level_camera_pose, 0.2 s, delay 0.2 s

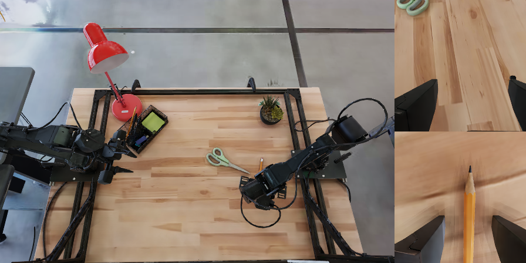R 259 1013 202, 1 100 1, -97 1 23, 33. L -225 850 265, 75 65 -12, -16 -1 -99, 50. Camera 1026, 1 91 42, 100 -1 0
R565753301501600501403501523033 L444712316575565488484499401050

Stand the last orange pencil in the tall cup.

R565753301501600501403501523000 L444712316575565488484499401051
